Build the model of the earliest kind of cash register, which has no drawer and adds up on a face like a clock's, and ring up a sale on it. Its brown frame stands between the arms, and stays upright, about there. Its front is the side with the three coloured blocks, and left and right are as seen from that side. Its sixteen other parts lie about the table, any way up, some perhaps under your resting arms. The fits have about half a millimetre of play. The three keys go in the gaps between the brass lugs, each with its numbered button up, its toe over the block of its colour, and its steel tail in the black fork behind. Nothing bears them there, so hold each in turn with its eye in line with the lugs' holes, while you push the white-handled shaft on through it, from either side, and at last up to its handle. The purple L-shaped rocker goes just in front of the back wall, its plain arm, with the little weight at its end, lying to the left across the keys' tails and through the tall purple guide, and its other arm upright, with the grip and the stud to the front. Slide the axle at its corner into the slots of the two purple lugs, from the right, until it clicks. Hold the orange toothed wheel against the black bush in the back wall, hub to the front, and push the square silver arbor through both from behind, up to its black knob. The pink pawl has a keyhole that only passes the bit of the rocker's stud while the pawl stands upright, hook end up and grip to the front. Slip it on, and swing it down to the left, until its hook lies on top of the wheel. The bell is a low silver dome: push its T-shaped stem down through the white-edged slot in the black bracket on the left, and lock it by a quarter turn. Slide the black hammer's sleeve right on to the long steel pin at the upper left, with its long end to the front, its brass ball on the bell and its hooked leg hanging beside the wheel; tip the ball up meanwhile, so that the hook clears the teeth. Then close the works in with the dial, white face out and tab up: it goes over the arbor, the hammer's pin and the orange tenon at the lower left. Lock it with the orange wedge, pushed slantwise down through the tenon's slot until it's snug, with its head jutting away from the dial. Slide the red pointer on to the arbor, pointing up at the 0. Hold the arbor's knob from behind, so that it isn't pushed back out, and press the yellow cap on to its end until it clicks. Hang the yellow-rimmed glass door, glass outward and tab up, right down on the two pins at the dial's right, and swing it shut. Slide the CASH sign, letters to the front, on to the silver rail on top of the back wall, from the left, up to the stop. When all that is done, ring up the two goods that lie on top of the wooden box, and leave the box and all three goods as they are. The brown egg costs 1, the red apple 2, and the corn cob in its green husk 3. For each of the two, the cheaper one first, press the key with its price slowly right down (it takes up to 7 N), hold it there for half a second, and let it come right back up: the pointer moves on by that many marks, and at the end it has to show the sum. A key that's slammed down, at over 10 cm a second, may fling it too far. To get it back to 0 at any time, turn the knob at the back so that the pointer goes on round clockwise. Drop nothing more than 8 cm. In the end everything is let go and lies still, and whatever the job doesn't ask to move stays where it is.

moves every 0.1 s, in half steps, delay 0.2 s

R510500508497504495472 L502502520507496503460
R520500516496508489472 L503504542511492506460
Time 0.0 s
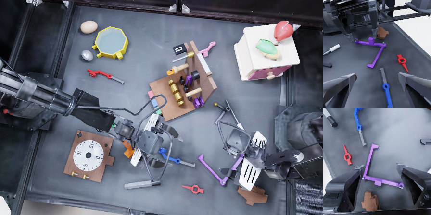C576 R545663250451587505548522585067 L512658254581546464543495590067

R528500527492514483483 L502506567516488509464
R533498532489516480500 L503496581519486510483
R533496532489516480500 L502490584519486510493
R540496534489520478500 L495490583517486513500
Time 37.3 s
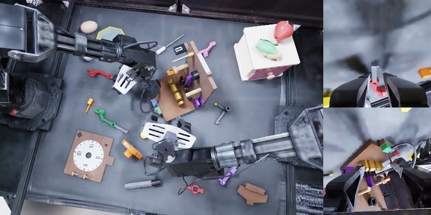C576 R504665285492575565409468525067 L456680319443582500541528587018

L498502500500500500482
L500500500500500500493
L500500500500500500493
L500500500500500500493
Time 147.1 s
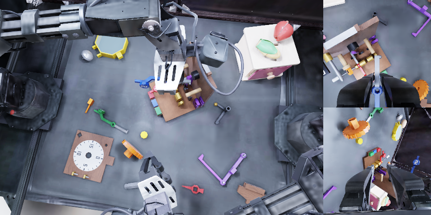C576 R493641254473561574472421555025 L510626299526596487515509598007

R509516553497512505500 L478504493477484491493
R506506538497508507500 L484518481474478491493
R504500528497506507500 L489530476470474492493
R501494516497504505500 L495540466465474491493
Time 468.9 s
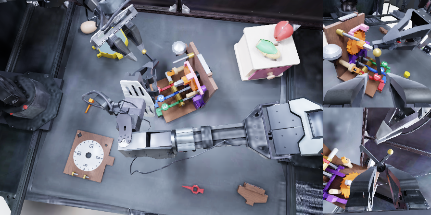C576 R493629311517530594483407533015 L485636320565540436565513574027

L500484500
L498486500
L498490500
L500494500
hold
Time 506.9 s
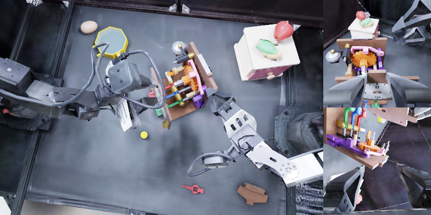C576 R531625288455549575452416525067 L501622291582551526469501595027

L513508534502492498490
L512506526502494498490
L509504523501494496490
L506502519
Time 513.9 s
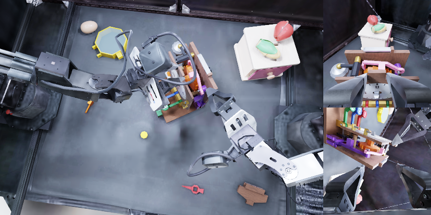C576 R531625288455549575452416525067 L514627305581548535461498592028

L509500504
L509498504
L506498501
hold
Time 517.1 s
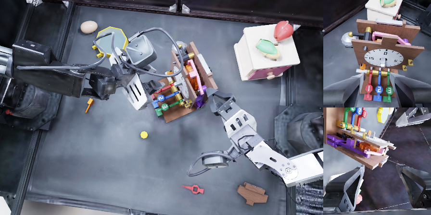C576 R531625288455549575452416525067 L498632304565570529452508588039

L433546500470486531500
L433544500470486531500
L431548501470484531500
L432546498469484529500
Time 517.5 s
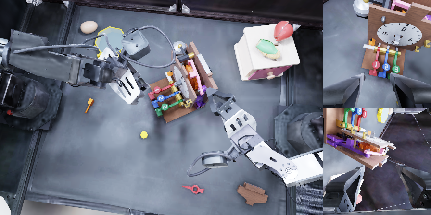C576 R531625288455549575452416525067 L487639304549585520443514581038

L432546498470484531500
L432544498470486531500
L434546496470486531500
L432548498468484532500
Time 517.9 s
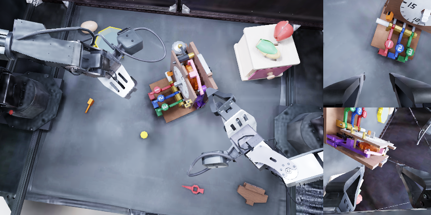C576 R531625288455549575452416525067 L476647304532595508433516573038

L432550496468484532500
L432550496468484533500
L431550494468486533500
L431550494468486533500
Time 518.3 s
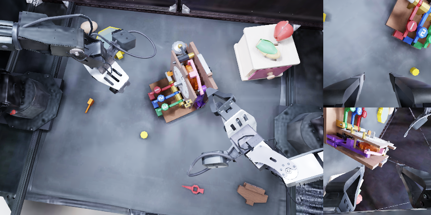C576 R531625288455549575452416525067 L465653304515599492425517563038

L431550494468484533500
L429550493468484533500
L433544494470486531500
L452532494478490523500
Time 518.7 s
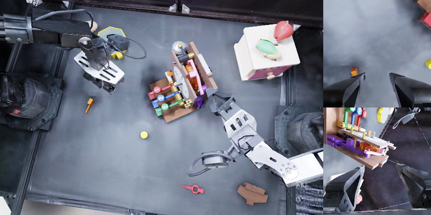C576 R531625288455549575452416525067 L454660303499597475417513554038

L458528493482492520500
L461526492483492518500
L461526492483492518500
L466522493485494516500
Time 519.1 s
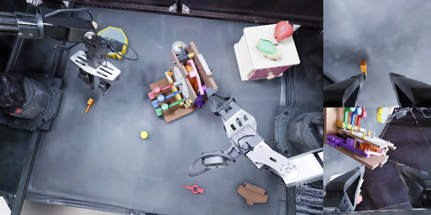C576 R531625288455549575452416525067 L447665303489592463413509548038

L470518492487496515500
L472516492488496513500
L472516492488496513500
L474516491488494513500
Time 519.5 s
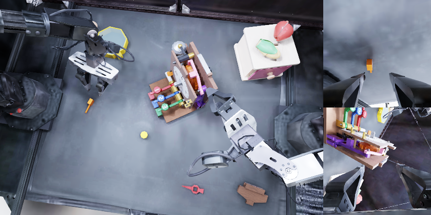C576 R531625288455549575452416525067 L443668303484589457411506545038

L474514491488494513500
L477512491492496510500
L484508491493498506500
L488506490495500505500
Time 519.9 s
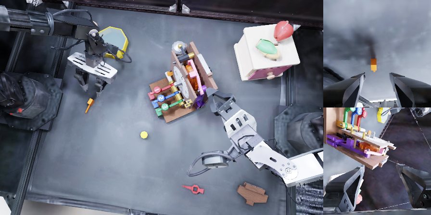C576 R531625288455549575452416525067 L440669303481586453410504543038

L488506492497498505500
L488506492497498505500
L488504492497498505500
L492504493
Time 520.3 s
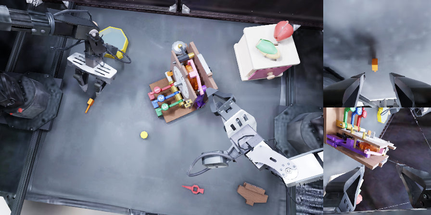C576 R531625288455549575452416525067 L440670303481586452410504543038

L495502495
L495502497
hold
hold
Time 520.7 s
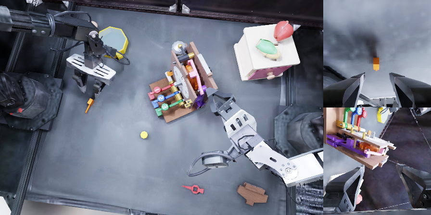C576 R531625288455549575452416525067 L439670302480585451409503542038

hold
L500506498
L497512495
L493524487
L493528485
L495524485
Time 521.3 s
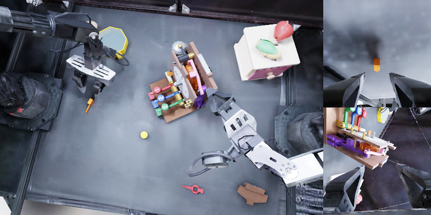C576 R531625288455549575452416525067 L438672302480584450409502541038

L497520486
L495518487
L495516487
L496512491
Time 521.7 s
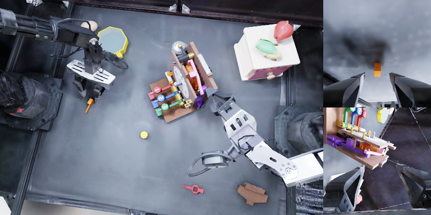C576 R531625288455549575452416525067 L437676300480585450408502540038

L498512490
L498512490
L495514487
L498512490
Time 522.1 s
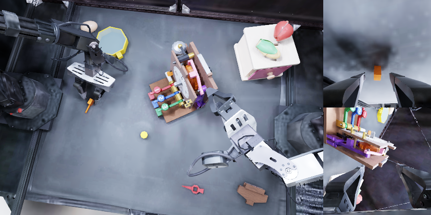C576 R531625288455549575452416525067 L436678299480585450408502540038

L498506492
L497504497
L499502496
L499502496
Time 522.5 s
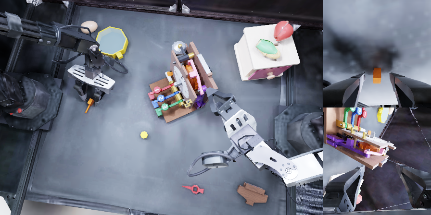C576 R531625288455549575452416525067 L436680298480585451408502540038

L499500496
L499500494
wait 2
L500500500500502500461
L498500500500500500461
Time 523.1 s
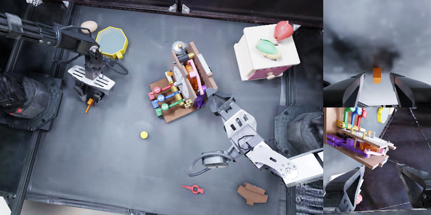C576 R531625288455549575452416525067 L436680297480585451409502541038

L500500500500500500476
L500500502500500500489
L502498502500500500489
L500500500500500500489
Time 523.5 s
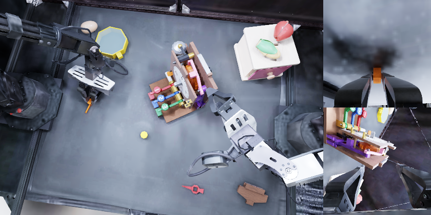C576 R531625288455549575452416525067 L436680297479584451409502542011

L502500502
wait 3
L502488502
L502476500
L502458502505500493490
L507448503508502488490
L505454503516504480490
L500468502523508473490
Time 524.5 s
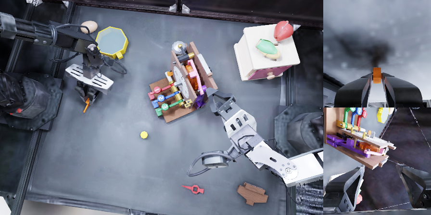C576 R531625288455549575452416525067 L435676297480585451409503542011

L498478500528508469490
L498482502530508467490
L502488510530506469490
L508492517530504469490
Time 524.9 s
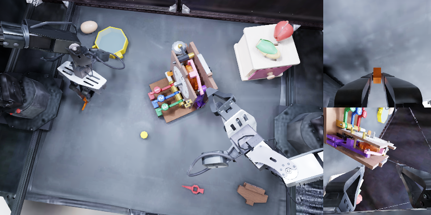C576 R531625288455549575452416525067 L436670298492593464412511547011

L520494526530502469490
L530496534532500468490
L545496548532496468490
L555496554530494469490
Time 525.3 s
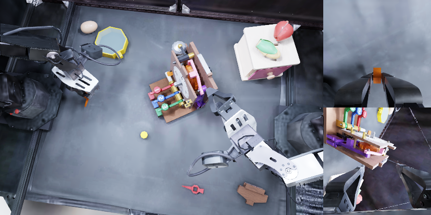C576 R531625288455549575452416525067 L439668301510598481416518551011

L562496558529494471490
L564494560527494472490
L555496547520496477490
L560494548517496476490
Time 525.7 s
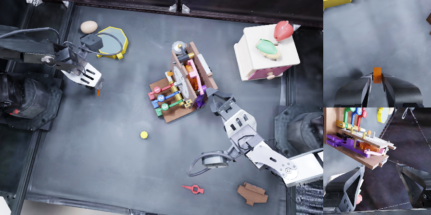C576 R531625288455549575452416525067 L448667310528596500418524551011

L567490553519494473490
L567486555519494473490
L570480550518498471490
L577476551518498470490
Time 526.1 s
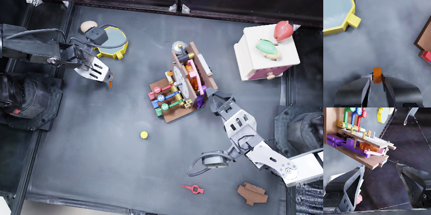C576 R531625288455549575452416525067 L457667318540591511420529552011

L571476546516498470490
L572474540514502468490
L578468538513504466490
L579466532513506466490
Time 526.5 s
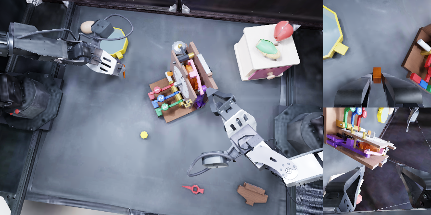C576 R531625288455549575452416525067 L468665325554582519424537553011

L575464527511508467490
L570464520511510467490
L570462513509510465490
L571460507504510462490
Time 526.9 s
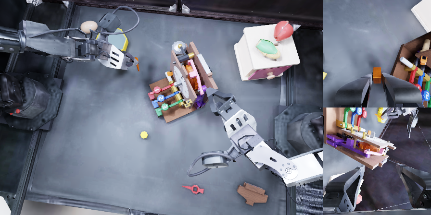C576 R531625288455549575452416525067 L480661330568570521434547558011

L570458503500512461490
L556466502501512469490
L547466498502512473490
L540466495501512475490
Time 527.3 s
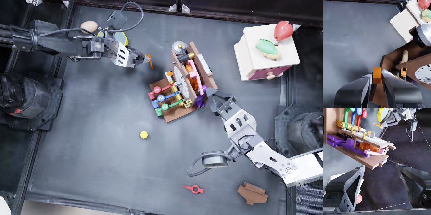C576 R531625288455549575452416525067 L491656330581556517447558562011

L536470494499512478490
L530472496500510482490
L526474498501508484490
L518478500501506487490
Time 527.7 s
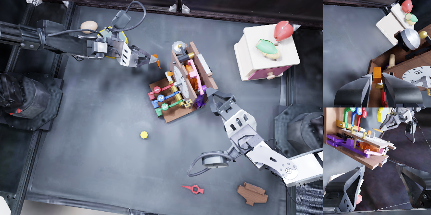C576 R531625288455549575452416525067 L496653328588546511459564565011

L518480500499506488490
L518480498497506488490
L520476496499506486490
L518478498499506486490
